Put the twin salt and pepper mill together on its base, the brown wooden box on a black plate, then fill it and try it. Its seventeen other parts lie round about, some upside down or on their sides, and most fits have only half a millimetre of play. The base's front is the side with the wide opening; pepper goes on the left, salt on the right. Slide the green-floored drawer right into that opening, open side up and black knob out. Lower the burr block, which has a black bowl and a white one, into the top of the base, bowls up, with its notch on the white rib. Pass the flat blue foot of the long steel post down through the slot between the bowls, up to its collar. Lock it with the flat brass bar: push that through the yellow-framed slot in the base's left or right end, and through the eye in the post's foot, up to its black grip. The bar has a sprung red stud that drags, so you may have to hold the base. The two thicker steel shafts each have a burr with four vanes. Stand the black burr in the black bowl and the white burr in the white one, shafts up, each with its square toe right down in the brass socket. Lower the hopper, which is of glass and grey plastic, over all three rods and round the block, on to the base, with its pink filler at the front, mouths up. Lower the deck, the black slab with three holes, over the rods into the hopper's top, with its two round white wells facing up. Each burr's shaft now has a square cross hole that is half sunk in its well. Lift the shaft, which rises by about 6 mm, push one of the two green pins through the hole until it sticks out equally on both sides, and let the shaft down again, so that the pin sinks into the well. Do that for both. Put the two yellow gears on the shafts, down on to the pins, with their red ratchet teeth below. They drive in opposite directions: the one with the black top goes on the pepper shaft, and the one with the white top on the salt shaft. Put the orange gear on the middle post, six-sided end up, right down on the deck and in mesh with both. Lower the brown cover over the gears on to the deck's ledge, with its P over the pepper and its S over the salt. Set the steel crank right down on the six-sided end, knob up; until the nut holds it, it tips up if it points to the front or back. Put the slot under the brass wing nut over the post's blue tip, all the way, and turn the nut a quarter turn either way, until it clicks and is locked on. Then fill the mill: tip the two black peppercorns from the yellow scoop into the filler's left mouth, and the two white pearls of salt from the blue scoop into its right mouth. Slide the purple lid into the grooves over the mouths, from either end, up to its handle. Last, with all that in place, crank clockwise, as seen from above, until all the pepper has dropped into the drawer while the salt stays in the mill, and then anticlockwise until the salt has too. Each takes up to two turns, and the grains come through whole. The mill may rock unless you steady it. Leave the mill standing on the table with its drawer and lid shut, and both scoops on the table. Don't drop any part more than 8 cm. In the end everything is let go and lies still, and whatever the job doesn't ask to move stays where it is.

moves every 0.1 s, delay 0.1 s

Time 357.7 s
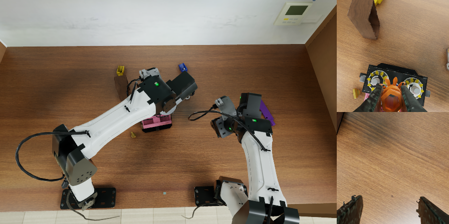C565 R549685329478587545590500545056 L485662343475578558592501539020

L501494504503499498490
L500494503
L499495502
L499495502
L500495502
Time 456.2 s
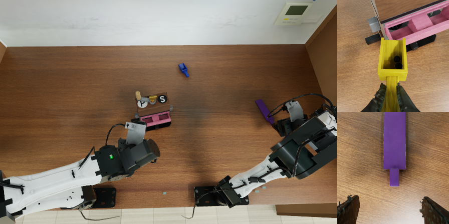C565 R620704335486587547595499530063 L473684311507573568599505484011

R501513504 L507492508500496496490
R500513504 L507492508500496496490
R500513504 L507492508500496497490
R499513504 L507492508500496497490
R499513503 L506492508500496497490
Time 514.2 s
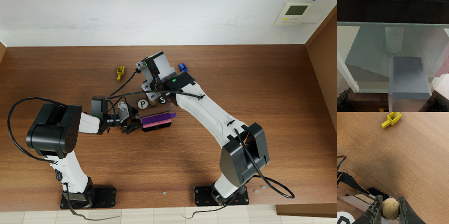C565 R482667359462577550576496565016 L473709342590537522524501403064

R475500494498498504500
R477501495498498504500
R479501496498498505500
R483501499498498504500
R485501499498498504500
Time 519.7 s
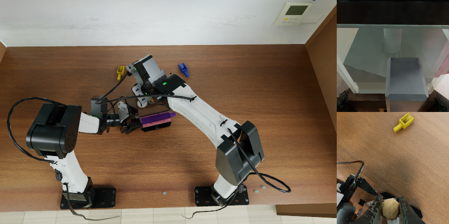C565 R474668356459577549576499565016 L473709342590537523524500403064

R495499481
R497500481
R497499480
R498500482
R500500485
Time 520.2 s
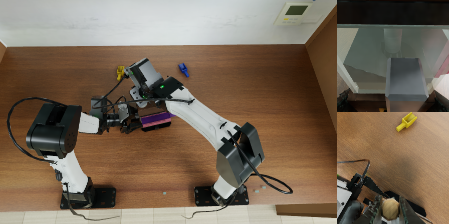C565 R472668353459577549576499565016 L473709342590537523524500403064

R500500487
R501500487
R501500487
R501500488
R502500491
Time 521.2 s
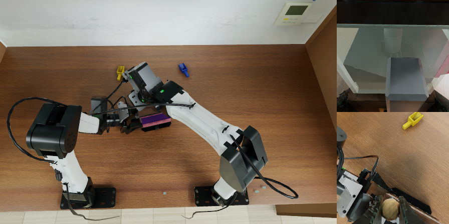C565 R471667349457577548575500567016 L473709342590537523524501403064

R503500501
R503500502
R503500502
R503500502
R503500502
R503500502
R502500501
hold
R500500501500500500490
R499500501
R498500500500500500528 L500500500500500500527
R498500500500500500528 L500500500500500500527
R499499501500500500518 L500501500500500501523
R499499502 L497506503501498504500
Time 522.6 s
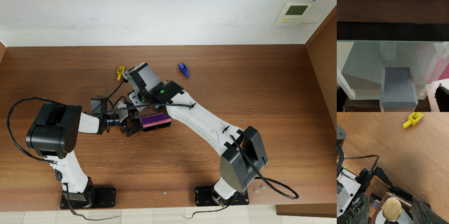C565 R471668349458577547575500567042 L474707341592533520522499402090

R498499502 L497507505501497505500
R498498502 L497507505501497505500
R498499502 L497507504501498505500
R498499502 L498505504502498504500
R498499502 L499502504503499502500
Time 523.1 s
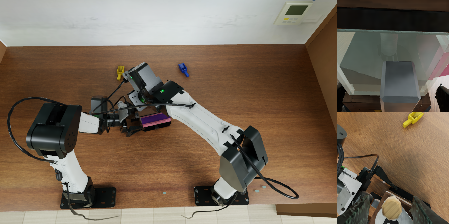C565 R472668348458578547575500567042 L473709341591536521523498403090

R498499502 L500500503
R499499502
R498499502
R498499502
R498499502
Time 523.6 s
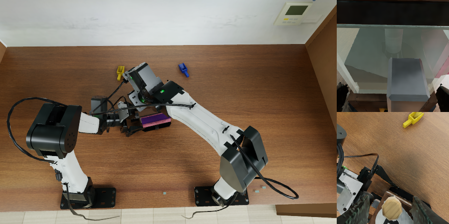C565 R472668348458577547575500567042 L473709342590537523524500403090

R499499502
hold
hold
hold
hold
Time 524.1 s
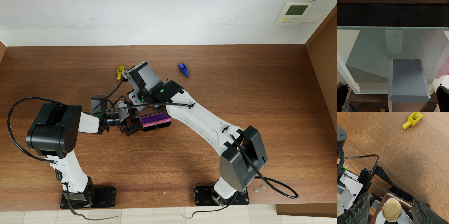C565 R471667349457577547575500567042 L473709342590537523524501403090

hold
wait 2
R501493498 L494496498
R503486496 L487492497
R508474492 L477484496
R511464489 L470476498504499500500
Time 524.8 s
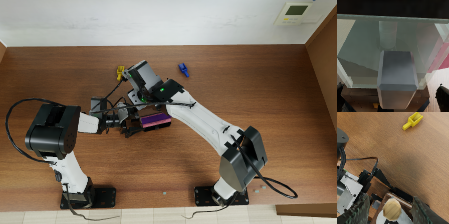C565 R471666349458578547575500567042 L471709340590538520524496403090

R512457489 L470474499507500499500
R522459494503501502500 L469473498507500500500
R533466497502502501500 L467472497506499501500
R541475500501503499500 L465470497508499502500
R544482501501502499500 L464470499508496505500
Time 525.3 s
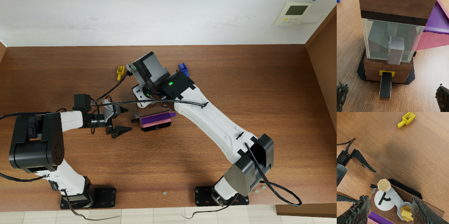C565 R479655347461579546577500564042 L459700337589540521527489404090

R544486500501501499500 L463472500506494508500
R539490497500500498500 L468478500504494509500
R537500494499499497500 L474487503501492511500
R534507494498498497500 L480495503498491511500
R533510493498499497500 L483498502494490510500
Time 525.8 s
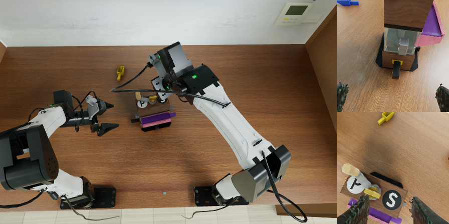C565 R495651350465579550581499559042 L447690337584546529535496406090

R526510492498498497500 L492505502491490508500
R519509490497497497500 L499510503491491506500
R515508490497497498500 L504513502491491505500
R512508490498497498500 L508515497490493503500
R511508490498498499500 L507517493489493502500
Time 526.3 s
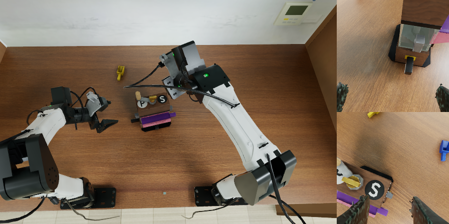C565 R503652351467581549581497558042 L446690340576554536543499410090

R510507490 L505516494490494502500
R510506491 L505515494491494502500
R510506491 L505514494492495502500
R509505491 L505514493492495502500
R507505491 L502511493493496501500
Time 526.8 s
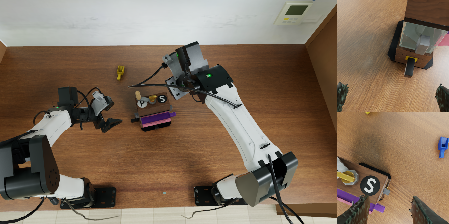C565 R505653351468581549581498558042 L449693341573558536547496412090

R505504491 L500510492494496501500
R505504491 L499508492495497501500
R505504491 L499508492495498500500
R505504491 L500508492495498500500
R503503494 L500508492496498500500
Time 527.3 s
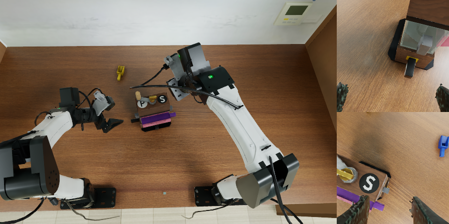C565 R506654350468582548581498559042 L449694341572559536548494413091

R501502496 L500507493496499500500
R501502498 L500503496
R501501499
hold
hold
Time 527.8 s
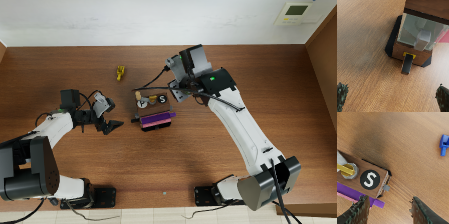C565 R507654349467582547580498560042 L449695340572560535549492413091

hold
hold
hold
hold
hold
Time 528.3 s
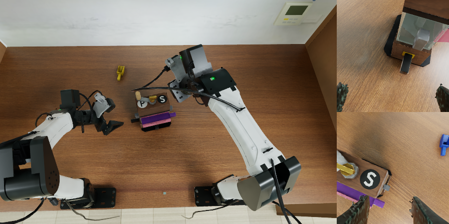C565 R507654349467582547580498560042 L449696339572560535549491414091

hold
hold
hold
hold
hold
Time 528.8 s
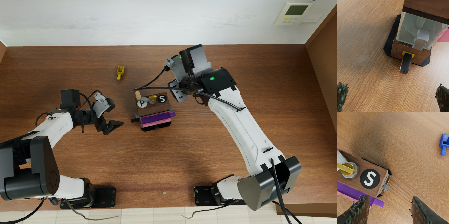C565 R507654349467582547580498560042 L449696339572560535549491414091

hold
hold
hold
hold
hold
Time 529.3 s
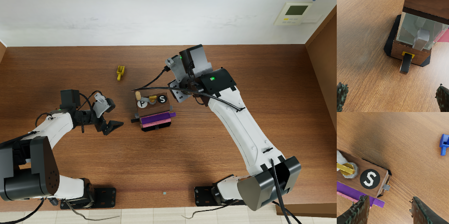C565 R507654349467582547580498560042 L449696339572560535549491414091

done
